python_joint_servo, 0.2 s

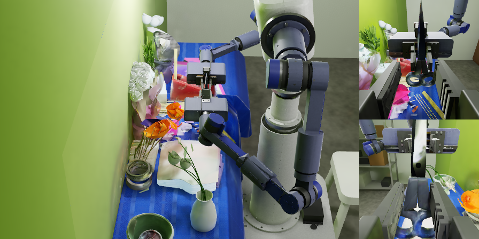R joints -88 66 59 -107 107 57 -95, 248 -19 275, -4 100 0, 100 4 0, 20. L joints 77 71 -52 -113 -89 47 70, 249 56 307, 4 -100 -8, -100 -4 0, 28. Camera 221 1793 1552, 5 -78 -62, -100 -7 0
right.servo_j([-1.539, 1.155, 1.024, -1.868, 1.876, 1.002, -1.657])
right.gripper.move(0.020)
left.servo_j([1.345, 1.244, -0.907, -1.971, -1.551, 0.826, 1.220])
left.gripper.move(0.028)

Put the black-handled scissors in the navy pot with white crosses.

right.gripper.move(0.007)
left.servo_j([1.332, 1.271, -0.874, -1.970, -1.500, 0.811, 1.174])
